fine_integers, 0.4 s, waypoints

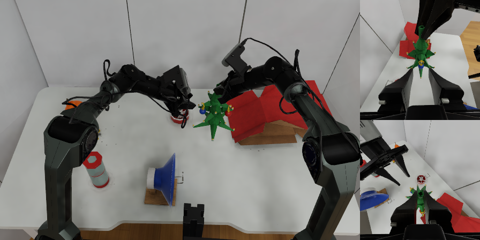R 447 -99 268, 39 58 -71, 83 -56 0, 13. L 433 -9 226, 17 -79 -59, -98 -21 0, 37. Camera -235 9 980, 62 1 -79, 2 -100 0
44712,-9906,26766,-23160,-12198,-9474,1327,43267,-863,22642,18549,-14973,9360,3673

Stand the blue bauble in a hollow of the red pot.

44719,-9908,26765,-23164,-12196,-9474,0,43883,-5150,20108,18388,-15023,9506,3563
